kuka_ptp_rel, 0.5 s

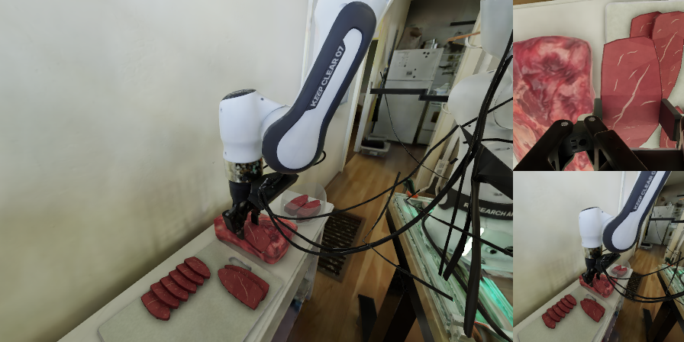R joints 24 25 -6 -130 -4 153 41, 498 157 155, -2 -8 -100, 30 95 -8, 56. Camera 322 562 523, 33 -85 -41, -93 -36 1

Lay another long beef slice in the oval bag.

PTP_REL {A1 -3.77, A2 -1.44, A3 0.96, A4 -2.87, A5 1.70, A6 2.25, A7 -4.31}
GRIP(41.7)
